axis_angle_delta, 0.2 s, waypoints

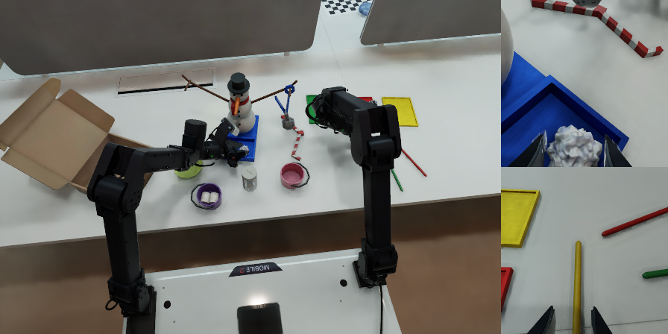R 413 -426 48, -9 -86 -50, -100 10 0, 26. L 417 -6 36, 27 -83 -49, -88 -42 23, 40. Camera -101 5 824, 49 -3 -87, -11 -99 -2

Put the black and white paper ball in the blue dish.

right position: 0.0 0.0 0.0; rotation: 0.65 -0.55 -0.51 0.1; gripper: 2.6
left position: -0.3 1.0 0.6; rotation: 0.51 0.60 0.61 0.1; gripper: 4.0
